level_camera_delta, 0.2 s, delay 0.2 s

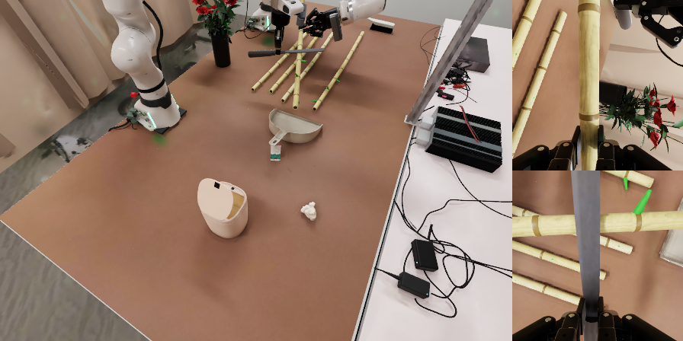R 82 561 1085, -3 100 2, -16 2 -99, 17. L 201 544 1247, -91 37 16, -39 -91 -10, 20. Camera 770, -2 79 61, 100 3 0

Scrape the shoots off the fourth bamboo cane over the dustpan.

R487513439497499498483 L500500500500500500480
